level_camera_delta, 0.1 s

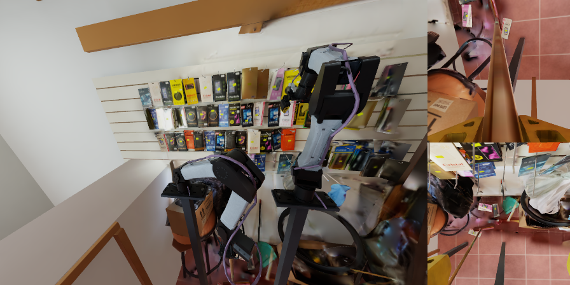R 408 101 635, 6 87 49, 99 1 -14, 82. L 27 669 339, 6 98 21, -24 22 -95, 22. Camera 672, -3 36 93, 100 7 0

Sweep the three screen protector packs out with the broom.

R500500500500500500501 L466493456488491519478
